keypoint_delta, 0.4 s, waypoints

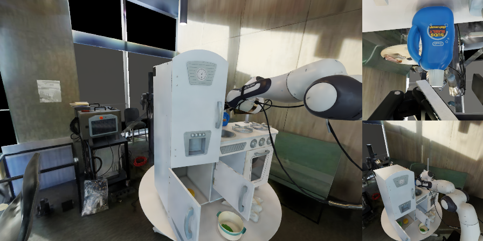R 318 167 1023, -22 55 81, -97 -1 -26, 59. Camera 747, 1 24 97, 100 -3 0

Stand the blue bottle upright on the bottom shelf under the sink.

R496516544495488506504490509
